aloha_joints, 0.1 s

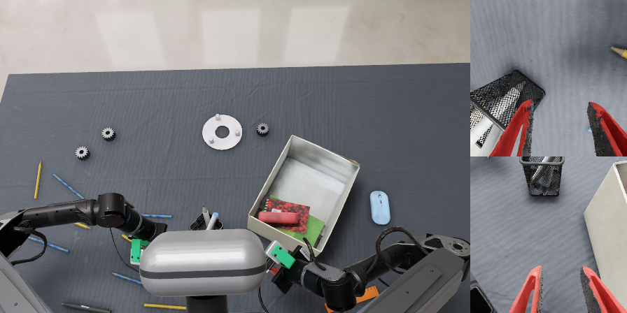R joints 8 121 -5 -68 -86 61, 207 -151 177, 43 48 -76, 75 -66 1, 30. L joints -23 131 -48 11 66 113, 300 148 105, -11 -37 -92, 23 89 -39, 40. Camera 27 -46 1208, 43 -2 -90, -5 -100 0
[-0.405, 2.289, -0.841, 0.183, 1.160, 1.968, 0.44, 0.143, 2.118, -0.082, -1.183, -1.508, 1.064, 0.33]

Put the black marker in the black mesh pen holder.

[-0.263, 2.033, -0.905, 0.014, 1.065, 1.919, 0.46, 0.143, 2.118, -0.082, -1.183, -1.508, 1.064, 0.34]
